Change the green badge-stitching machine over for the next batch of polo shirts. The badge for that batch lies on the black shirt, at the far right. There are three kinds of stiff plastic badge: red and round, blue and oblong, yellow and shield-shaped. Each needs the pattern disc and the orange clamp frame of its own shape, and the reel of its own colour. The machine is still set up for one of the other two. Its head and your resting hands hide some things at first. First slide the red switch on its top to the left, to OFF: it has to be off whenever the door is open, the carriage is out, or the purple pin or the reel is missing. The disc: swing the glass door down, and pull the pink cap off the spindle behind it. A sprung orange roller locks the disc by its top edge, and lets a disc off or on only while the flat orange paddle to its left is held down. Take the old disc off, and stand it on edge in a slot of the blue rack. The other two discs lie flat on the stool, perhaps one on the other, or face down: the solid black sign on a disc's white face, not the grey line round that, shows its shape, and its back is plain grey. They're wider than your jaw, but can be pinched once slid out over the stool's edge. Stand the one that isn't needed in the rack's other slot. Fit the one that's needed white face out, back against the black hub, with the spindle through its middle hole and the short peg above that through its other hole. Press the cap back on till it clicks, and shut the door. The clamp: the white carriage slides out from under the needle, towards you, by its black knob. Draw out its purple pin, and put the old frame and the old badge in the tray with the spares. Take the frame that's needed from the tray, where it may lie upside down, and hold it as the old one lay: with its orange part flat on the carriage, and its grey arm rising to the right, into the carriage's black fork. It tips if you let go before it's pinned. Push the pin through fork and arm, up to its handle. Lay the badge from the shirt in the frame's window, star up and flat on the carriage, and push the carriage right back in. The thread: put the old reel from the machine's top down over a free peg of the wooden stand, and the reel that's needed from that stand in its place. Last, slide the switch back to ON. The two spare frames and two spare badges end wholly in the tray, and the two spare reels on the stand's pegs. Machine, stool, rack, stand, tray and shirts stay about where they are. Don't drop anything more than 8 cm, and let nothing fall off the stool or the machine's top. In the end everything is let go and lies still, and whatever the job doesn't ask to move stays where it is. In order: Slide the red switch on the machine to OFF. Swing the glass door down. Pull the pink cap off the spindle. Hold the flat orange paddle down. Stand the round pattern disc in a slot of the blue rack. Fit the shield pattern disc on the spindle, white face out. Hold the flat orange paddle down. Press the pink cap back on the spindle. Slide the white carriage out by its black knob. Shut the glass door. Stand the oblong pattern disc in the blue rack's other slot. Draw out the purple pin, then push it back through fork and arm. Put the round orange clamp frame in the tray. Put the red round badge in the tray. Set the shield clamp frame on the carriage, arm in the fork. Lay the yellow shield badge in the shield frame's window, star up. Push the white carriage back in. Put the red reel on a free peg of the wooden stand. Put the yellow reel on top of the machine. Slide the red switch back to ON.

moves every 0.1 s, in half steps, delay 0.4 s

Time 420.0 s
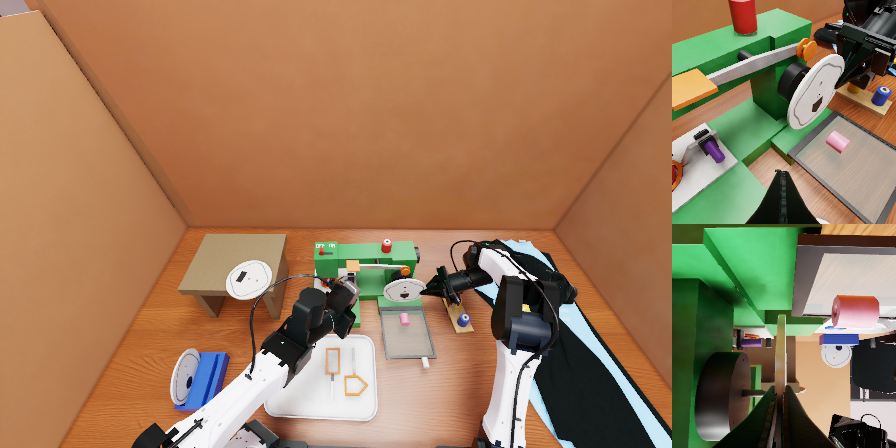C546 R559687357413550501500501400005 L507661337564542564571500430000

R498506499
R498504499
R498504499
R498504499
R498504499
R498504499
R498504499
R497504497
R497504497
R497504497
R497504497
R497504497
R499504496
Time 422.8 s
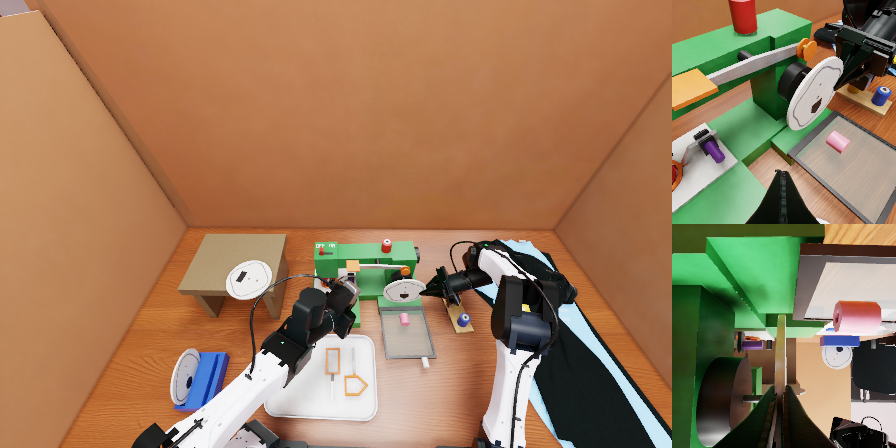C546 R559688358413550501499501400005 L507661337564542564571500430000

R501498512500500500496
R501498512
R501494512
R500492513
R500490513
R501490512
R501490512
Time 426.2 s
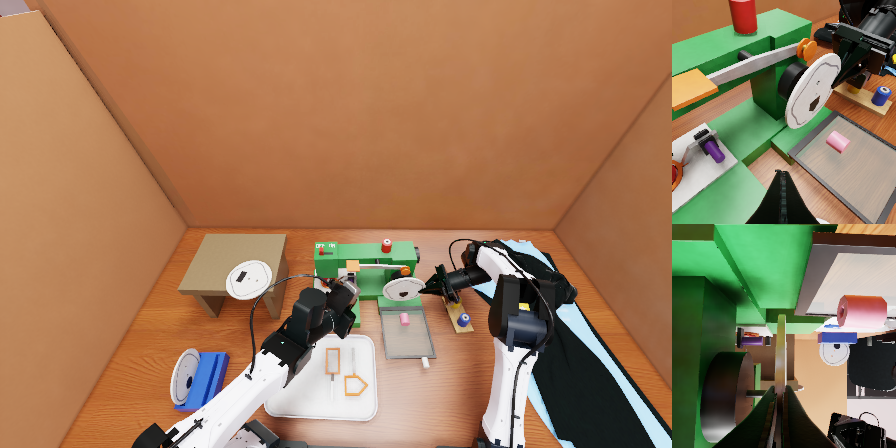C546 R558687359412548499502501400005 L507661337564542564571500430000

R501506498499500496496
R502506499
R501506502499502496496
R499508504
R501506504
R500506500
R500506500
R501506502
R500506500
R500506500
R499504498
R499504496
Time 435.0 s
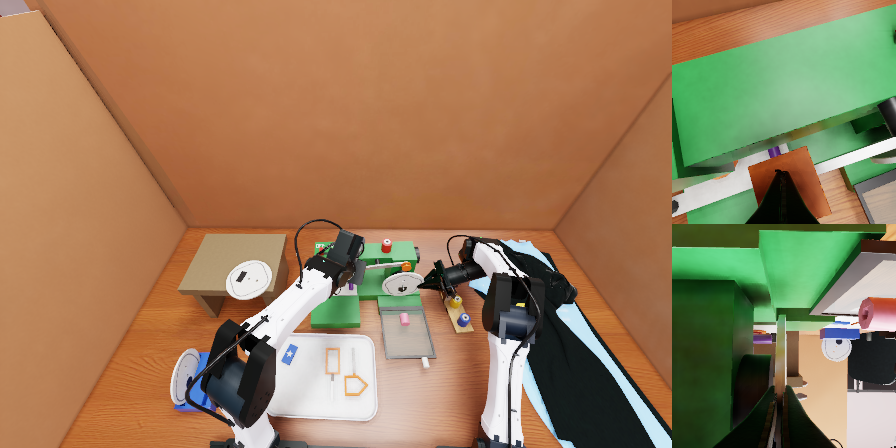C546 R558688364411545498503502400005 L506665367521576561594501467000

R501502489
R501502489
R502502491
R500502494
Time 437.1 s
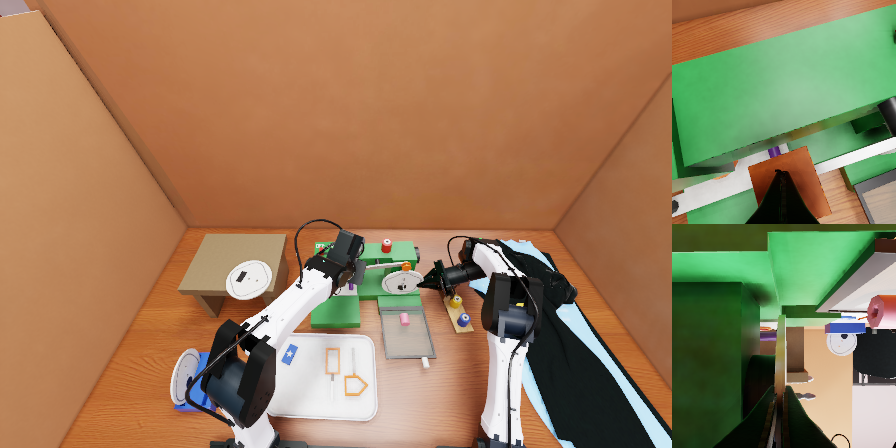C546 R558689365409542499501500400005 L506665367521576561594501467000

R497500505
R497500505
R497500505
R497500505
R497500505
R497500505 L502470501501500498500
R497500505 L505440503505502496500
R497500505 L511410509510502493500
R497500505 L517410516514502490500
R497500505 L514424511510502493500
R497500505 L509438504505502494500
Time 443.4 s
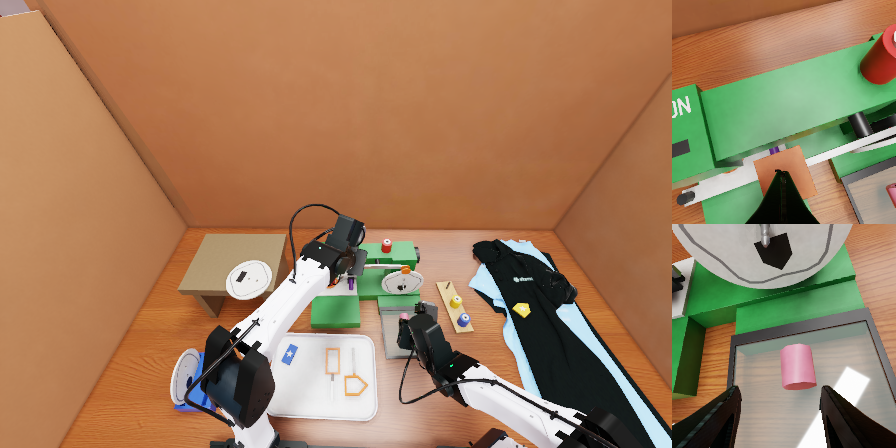C546 R545690335490562578597523494045 L506654366522577560594500466000

R523522501505504476500
R522518504504504484500
R522516504502506487500
R520516505501506489500
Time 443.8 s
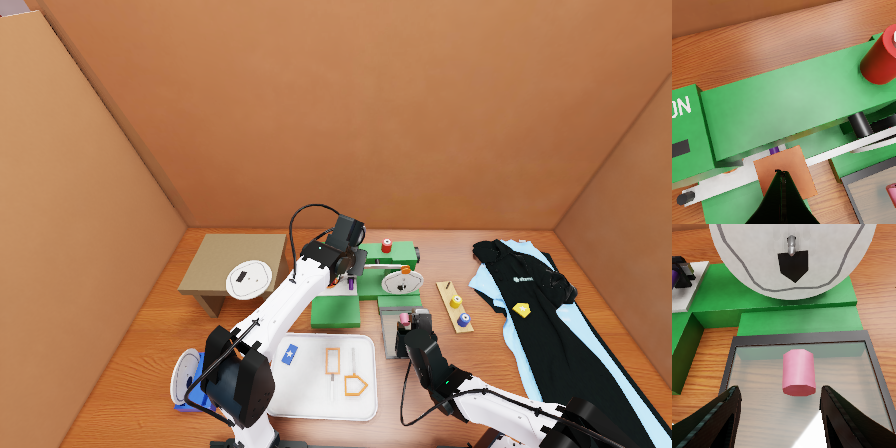C546 R544691334493551586600508503045 L506654366522577560594500466000

R521516506502506491500
R521510506502506491500
R521506502502506491500
R519500501502506493500
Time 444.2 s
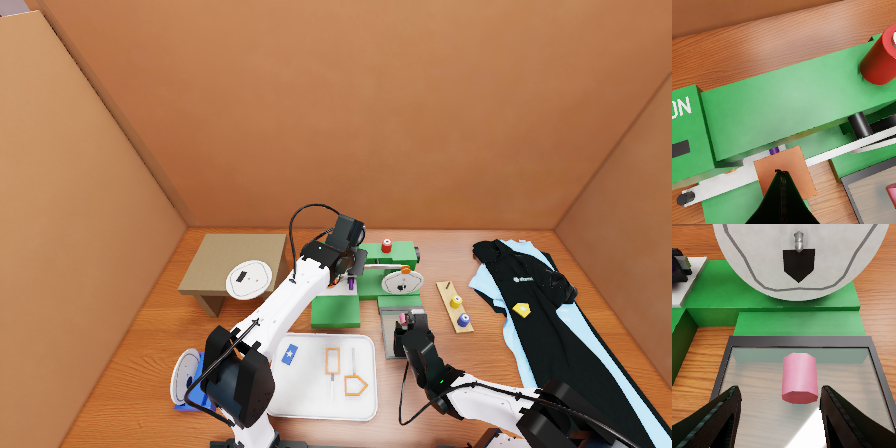C546 R544693336494549587600504505045 L506654367522577560594500466000

R519498501503506495500
R519498501503506495500
R519498501503506495500
R518500499503506495500
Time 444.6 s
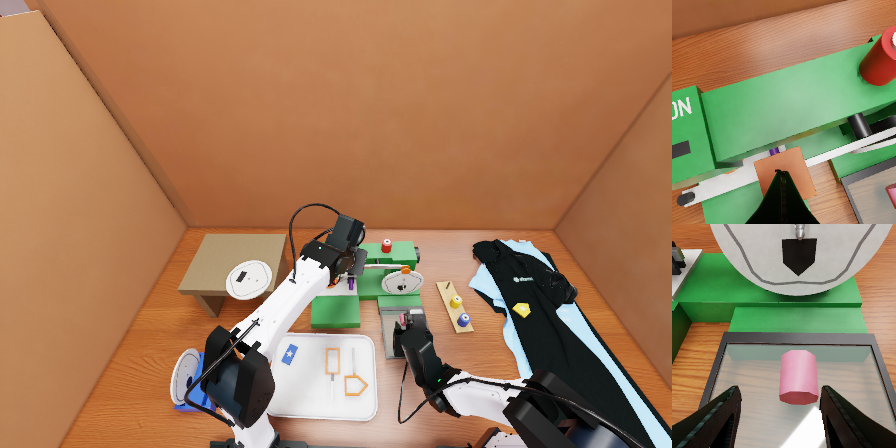C546 R544695337495550587600502505045 L506653367522577560594500466000

R516500497501506496500
R512502497
R507502496
R505502496
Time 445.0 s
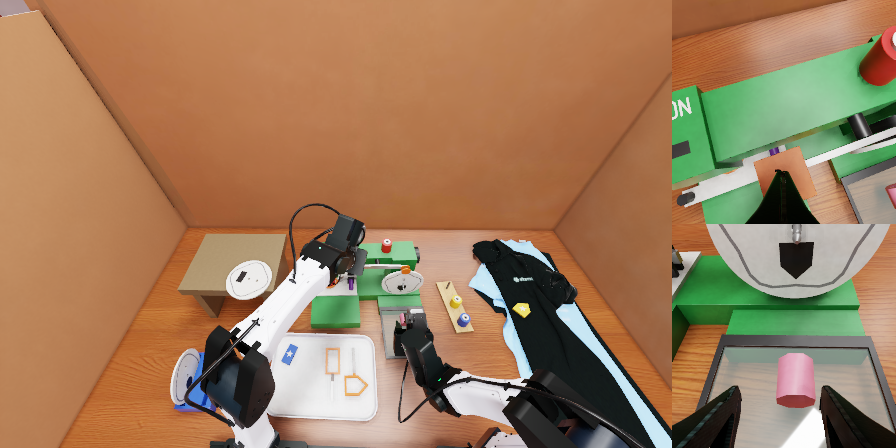C546 R544695337496549587600502504045 L506654367522577560594500466000

R503502497
hold
hold
hold
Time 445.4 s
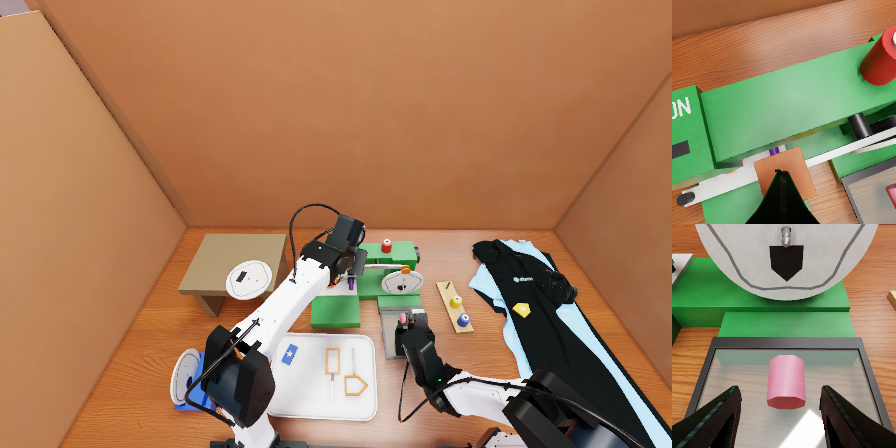C546 R546695337499548587600500502045 L506654367522577560594500466000

hold
R495502518503500503500
R490508538506500505500
R494534537501500502500
R494554531495498497500
R488534524496496499500
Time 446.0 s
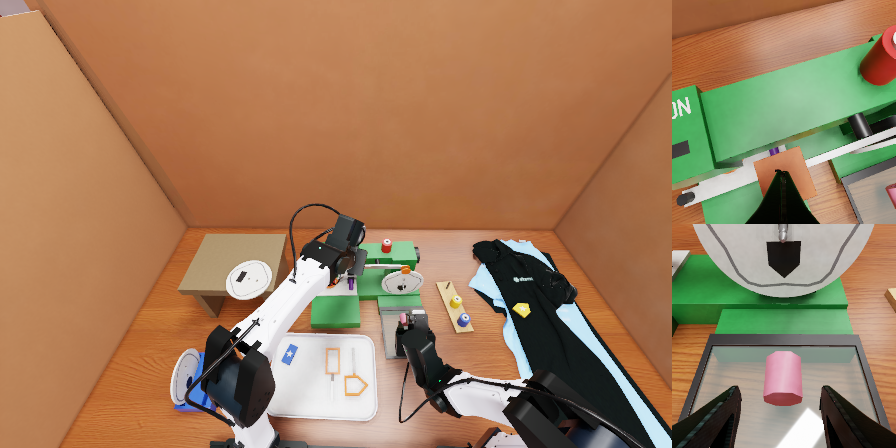C546 R546695337499548588600500501045 L506654367522577560594500466000

R485514519498494501500
R480494518503494503500
R480492518503494503500
R480492518503494503500
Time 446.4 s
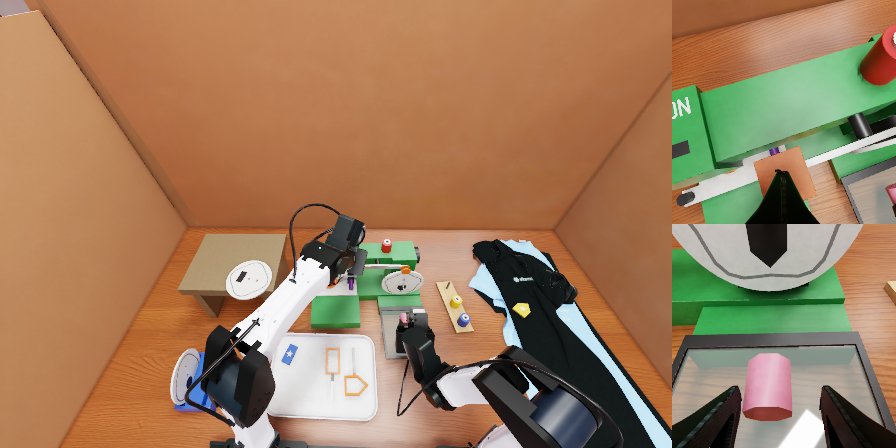C546 R548701340502549587600499498045 L506654367522577560594500466000

R480492518503496503500
R485494513
R492498507
R494500502501498502468
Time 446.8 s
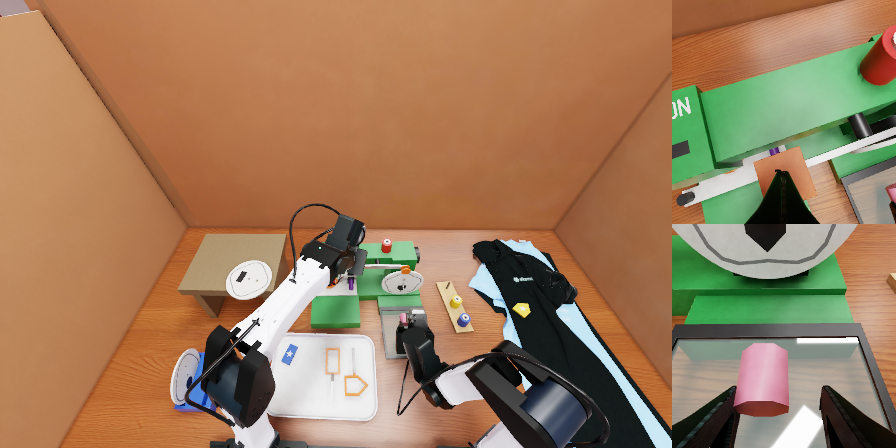C546 R548703341502550587600498499045 L506654367522577560594500466000

R496500501501498502468
R498500501500500500485
R500500500500500500489
R500500500500500500489
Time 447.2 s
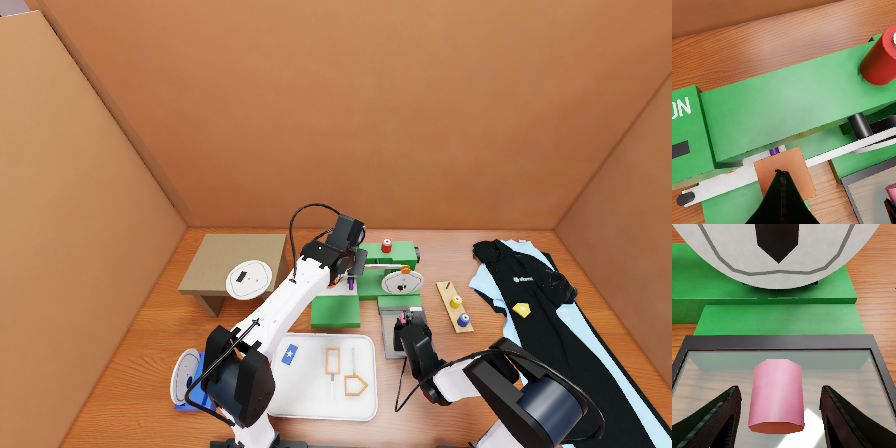C546 R547702342500549587600500500037 L506654367522577560594500466000

R500500500500500500489
R501474502
R501448502504500501490
R502416506509500502490
R499396511512500505490
R498408521512500505490
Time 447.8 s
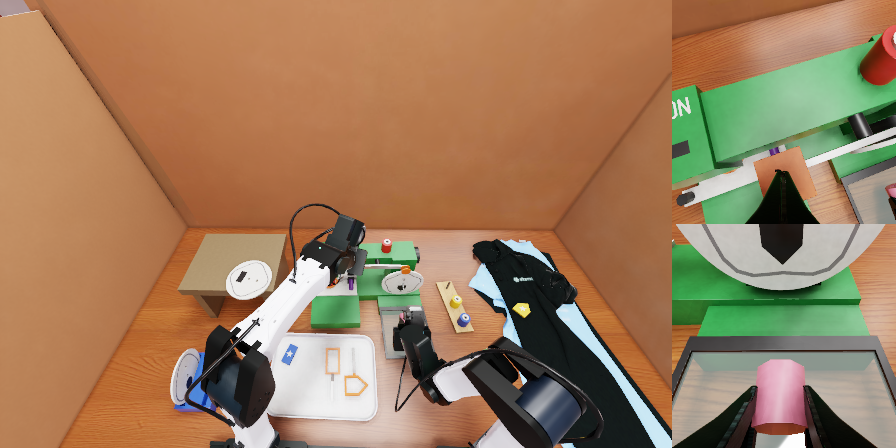C546 R546702343499549587600500501025 L506654367522577560594500466000

R498428528512500507490
R500462527507500502490
R502480520
R501486518
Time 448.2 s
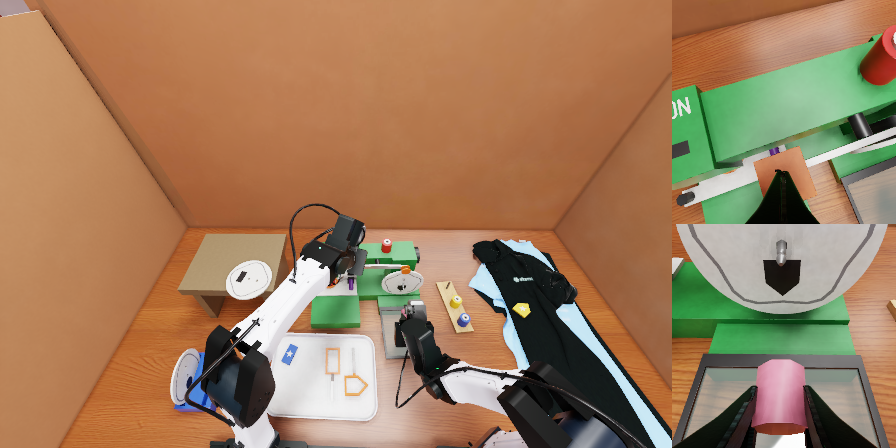C546 R546692343499549587600499501025 L506654367522577560594500466000

R501494518
R501498518
R499498519
R500498513
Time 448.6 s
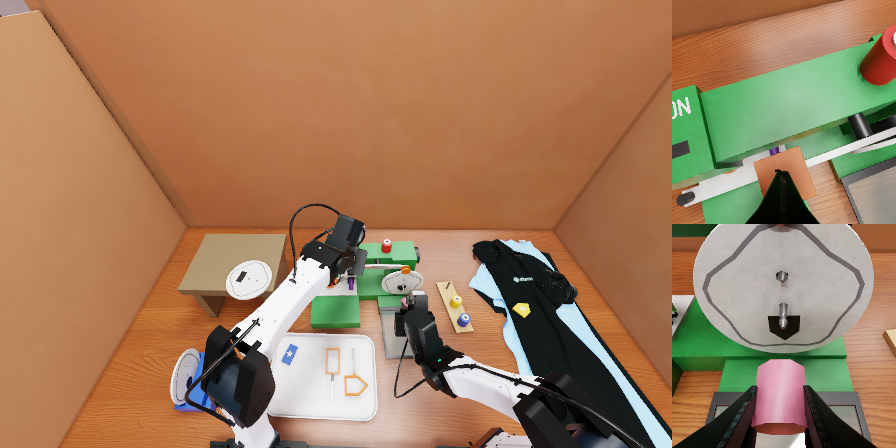C546 R546685347499545589600501501025 L506654367522577560594500466000

R500498506
R501496504
R501496504
R501496504
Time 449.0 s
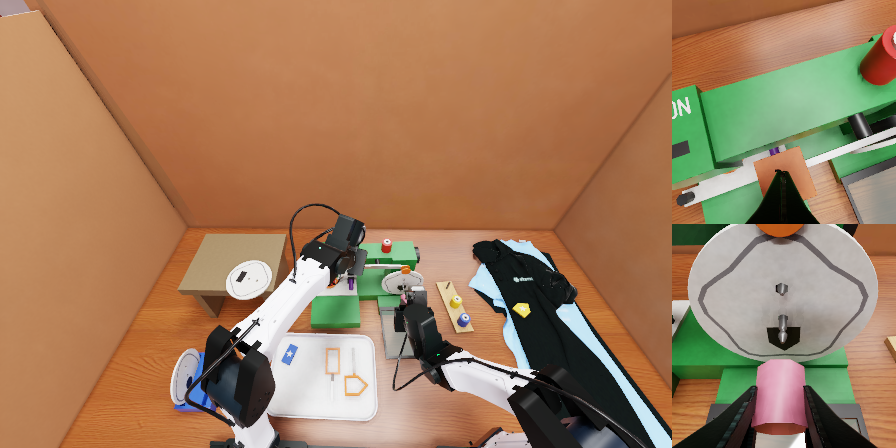C546 R546685350499545589600500501026 L506654367522577560594500466000

R501496504
R501498502
R501498502
hold
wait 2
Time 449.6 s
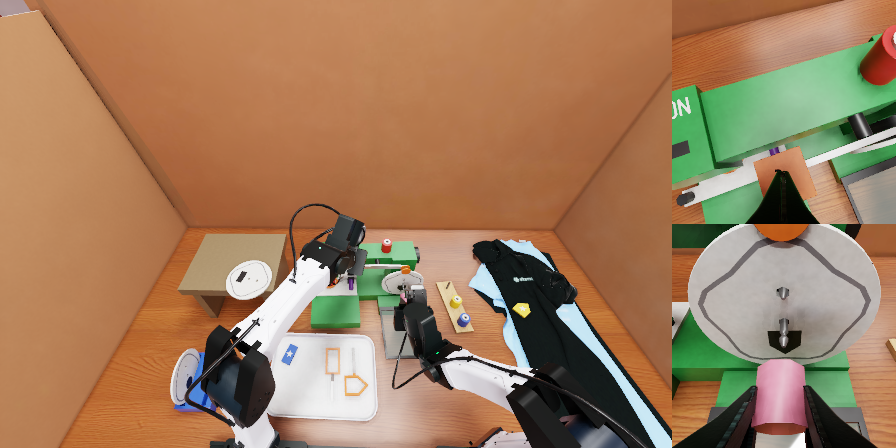C546 R546685350499545589600501501026 L506654367522577560594500466000

hold
R502502506
R501502510
R501502516
R500498513
R498498509
R497496503
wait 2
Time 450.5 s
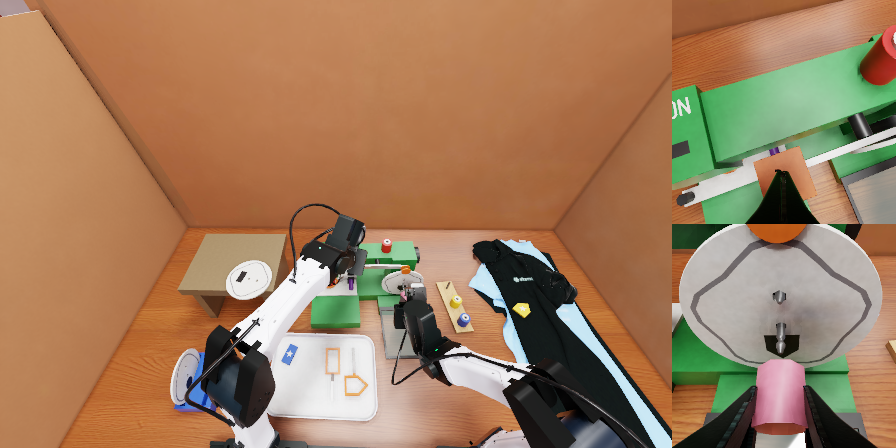C546 R546685352499546589600500501026 L506654367522577560594500466000

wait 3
R498498507
R500498513
R500500515
R501500516
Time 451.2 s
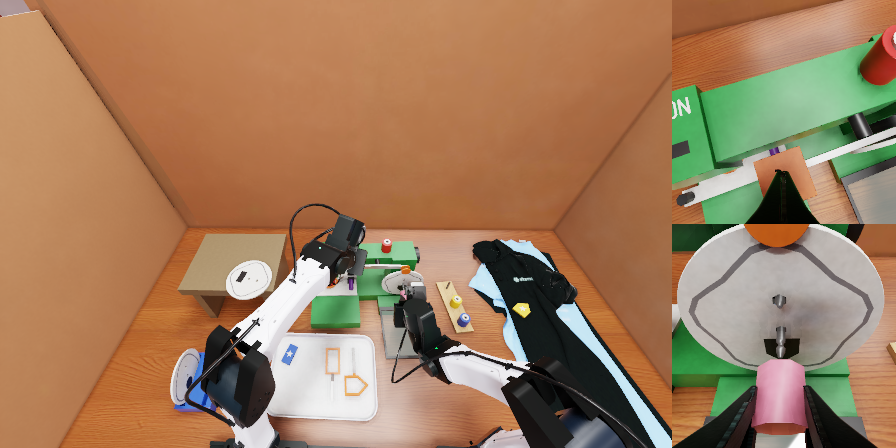C546 R546685353499546589600500501026 L506654367522577560594500466000

R501500518
R500500523
R500500515
R500500515
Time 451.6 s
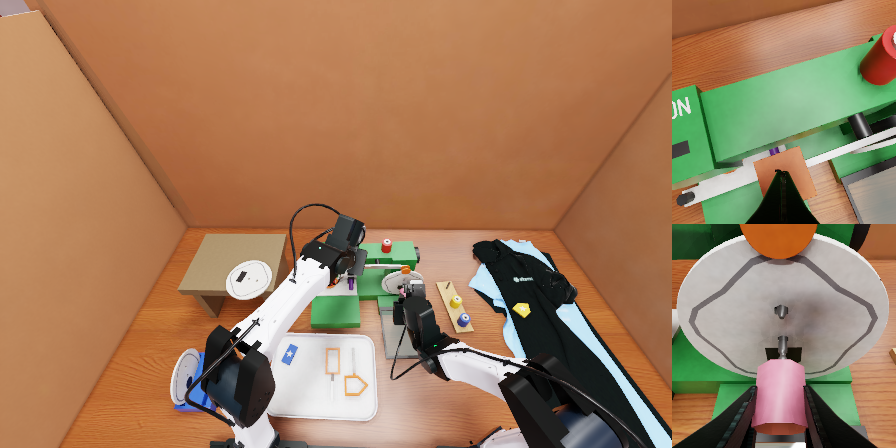C546 R546685355499545589600501501026 L506654367522577560594500466000

R500500515
R501500516
R501498516
R499498517
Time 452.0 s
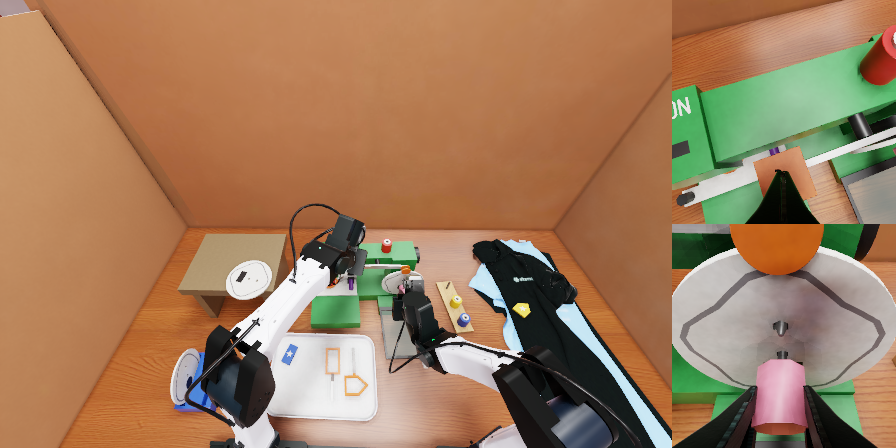C546 R546685358499546589600500501026 L506654367522577560594500466000

R499498517
R499498511
R498498509
R501498510
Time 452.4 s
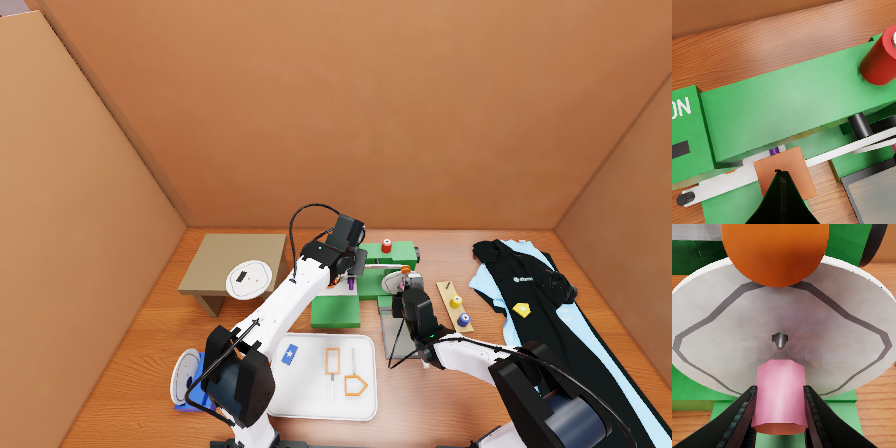C546 R546685360499546589600500501026 L506654367522577560594500466000

R501498510
R501498510
R501498510
R501498510
R501498510
R501498510
R501498510
R501498510
R501498510
R501498510
R501498510501500502519 L478512481498494501514
R501498510501500502519 L456526465496490501513
R502498506500500500513 L445532454496488501509
R503508474 L436518452501484498512
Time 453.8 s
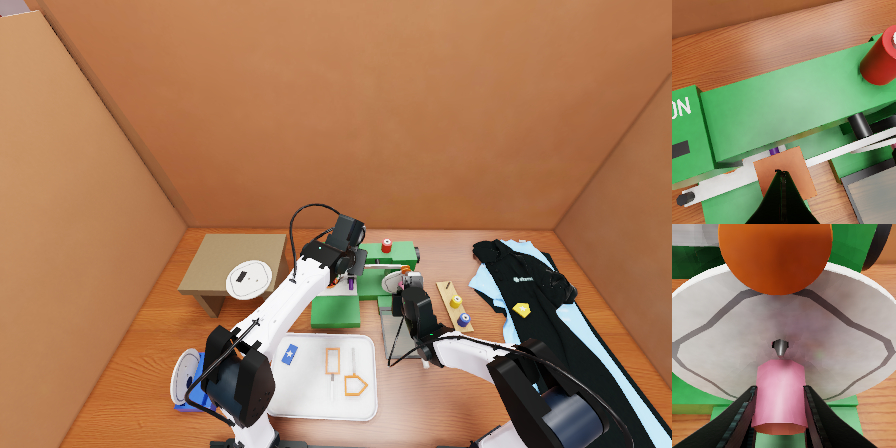C546 R546685361499546589600500501026 L506654367522577560594500466000

R504514449495498497500 L428512454505480496512
R505520426493498496500 L418518453505476496506
R506514434495500497500 L439512468503480497500
R505512432495500497500 L438522474503480497513
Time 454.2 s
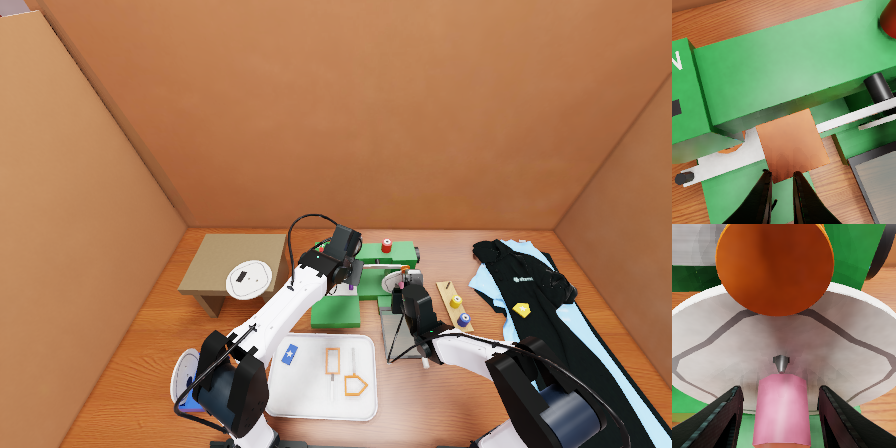C546 R546684362498545589600501501043 L503660361520580557594500467016

R510516426493502498500 L434534480503478497513
R511518418491504498500 L419548472501474498507
R509512439494504500500 L438530481501478498500
R516520433487504500500 L443536490501478498500
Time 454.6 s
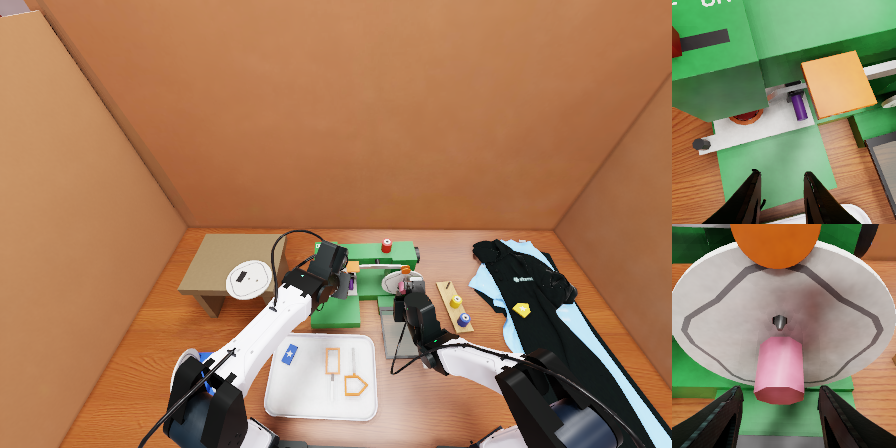C546 R546685356497546589600500503043 L494663354517579559596499473028

R522530419479504500500 L442544502503476495500
R524534403475504501500 L429564500499474496500
R515522431484504503500 L444548495499478498500
R515524431484504503500 L452550501499480498500
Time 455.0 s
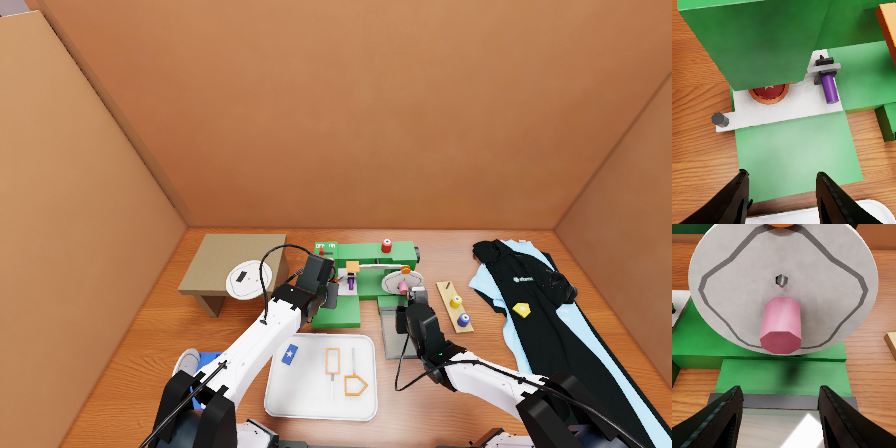C546 R547686348498549587600499503043 L485670351512579560598498482038

R520534419477504500500 L456560513499478498500
R523536408473502502500 L444580516496474499500
R516526433484504503500 L454572505492480500500
R513532430482502503500 L460564507494482500500
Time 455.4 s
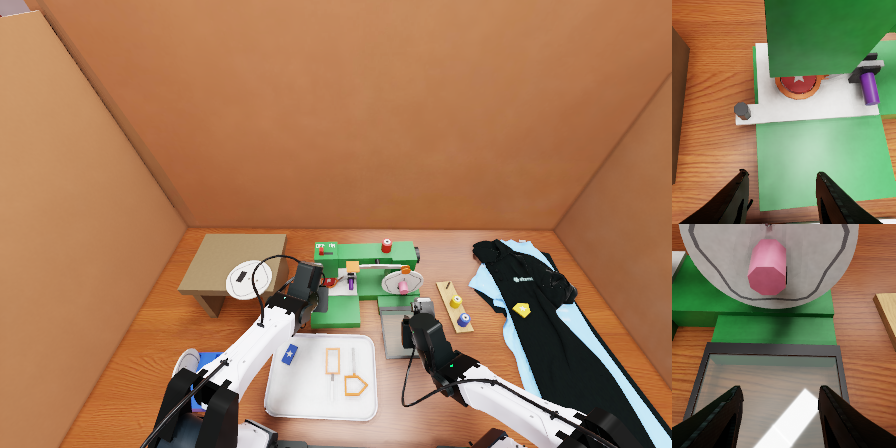C546 R550688337499559581600498503043 L478678352508578562600497491038

R517542416475502501500 L466558520499482498500
R522546404473502502500 L463568523498480499500
R519544407474502503500 L470560532498484499500
R520550406474502503500 L480540545501488498500
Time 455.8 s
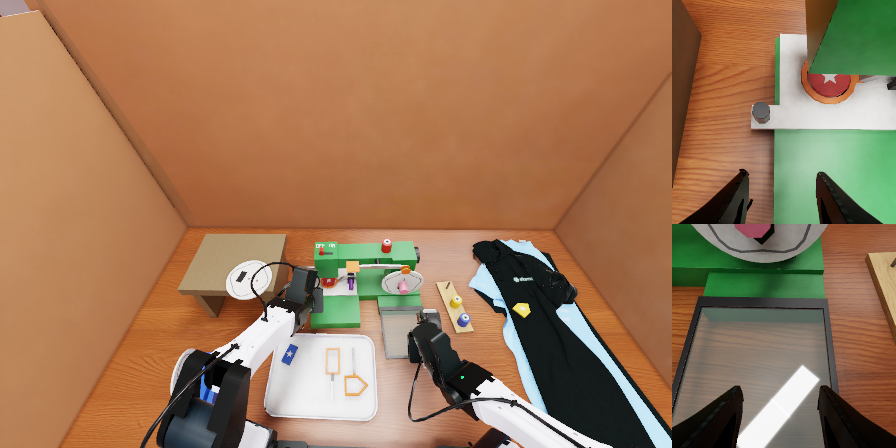C546 R552690327500568573600498502043 L473687356504578562600495500038

R517546422478504504500 L488518545506492498500
R512544442484504503500 L491516548506494498500
R510542455488504501500 L492526544504494499500
R513554467489504499500 L488526531
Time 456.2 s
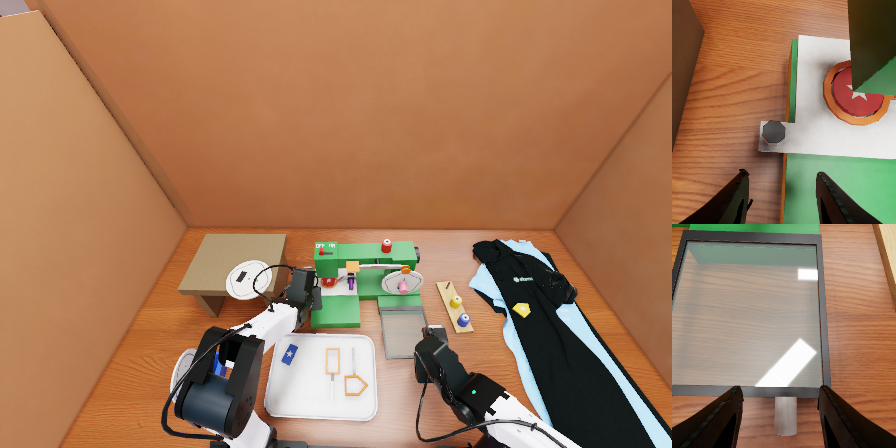C546 R555694313500578563600497503043 L470696362501578563600494505038

R515562479491504498500 L487514514
R514564490493502498500 L489494512
R516562489491502496500 L491492511
R512542505493502498500 L491492511504496499471
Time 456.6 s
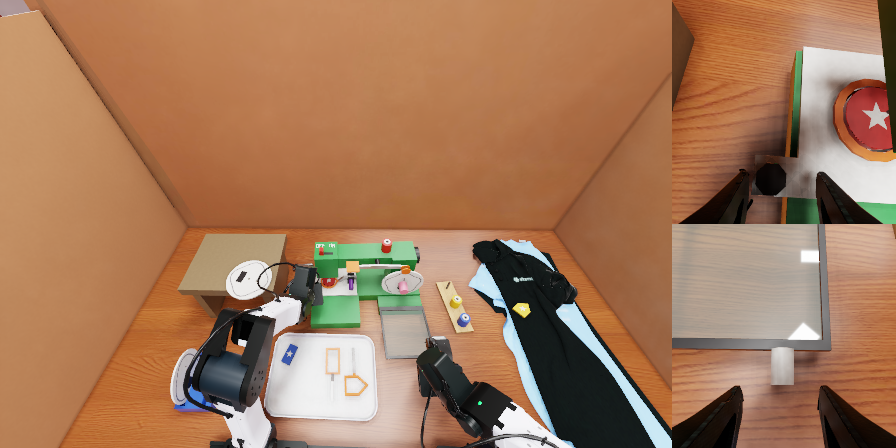C546 R556698307499582558600499502043 L471701368501577564600494506038

R505520524498500499500 L490492509504496499471
R504514513 L498492509503498497486
R502508501 L502492508503498495491
R500500500 L506500477501500496491
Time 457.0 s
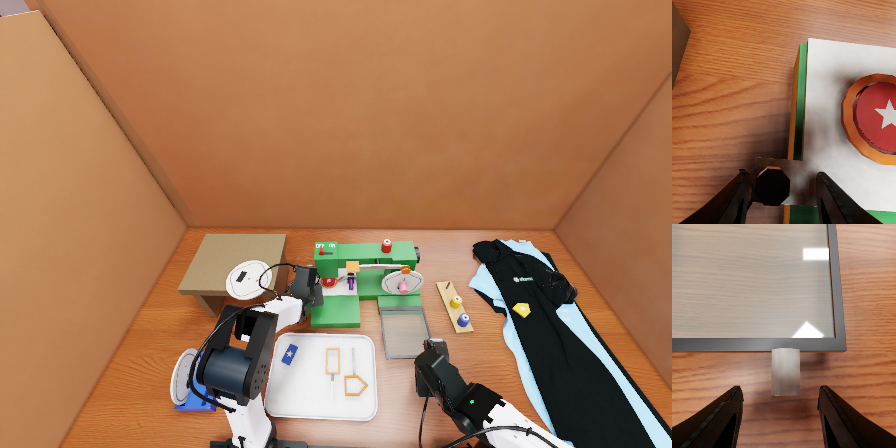C546 R555704309498582558600502501043 L470702369499578563600495508031

L508506448499500496491
L506508444
R502498499502500501467 L500510429495498497490
R502500499502500501467 L501510425495498497490
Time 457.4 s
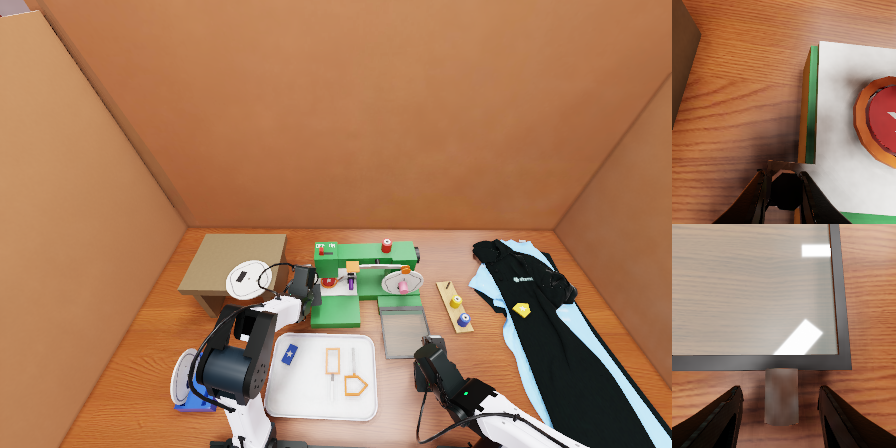C546 R556706311499583556600501501043 L469702369498578563600496508019

R502472501498500501485 L500510415495498497490
R501446504494500500495 L499512413495498497490
R500420513490500501495 L500512415495498497490
R501414518490500501495 L499512417495498497490
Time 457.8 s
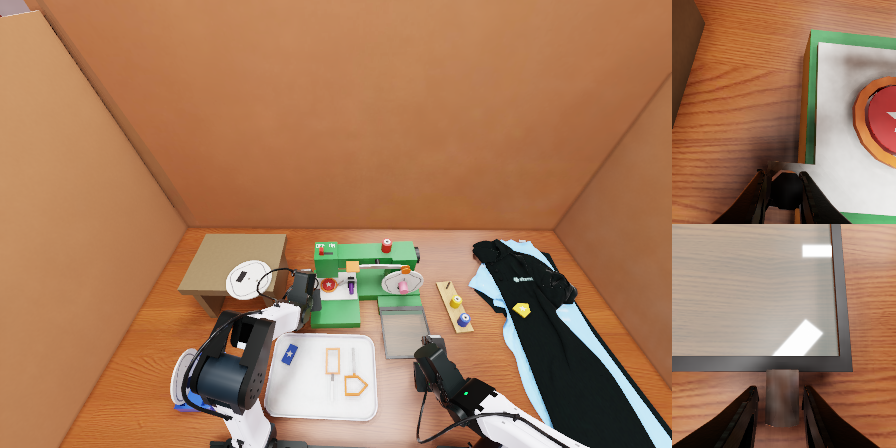C546 R556706311499583556600501501021 L469702364498577564600497507019

R501432518494498502505 L499512432495498497490
R500434527494498500500 L501504446497498497490
R499430534494498500500 L502498456498496494490
R500430535496498499500 L503494462500496494490
